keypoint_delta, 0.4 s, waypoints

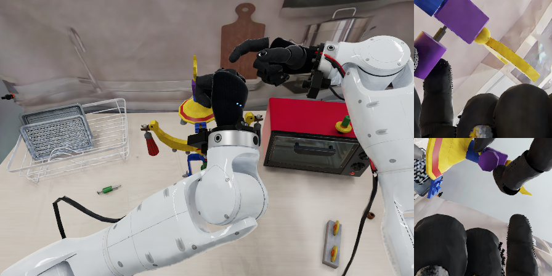R 72 227 413, -79 -30 -54, 61 -35 -71, 51, tips -23 -121 197, -14 -193 196, -4 -127 90, 6 -125 86, 10 -127 69. L 10 272 406, -25 51 82, -1 -85 53, 14, tips -18 148 187, -15 163 177, -11 134 94, -1 132 80, 10 126 67. Camera 697, -2 72 69, 100 3 0

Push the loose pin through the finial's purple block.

R500500500497502503502499497t500500500i500500500m500500500r500500500 L496499500502512493502488508t500500500i500500500r500500500
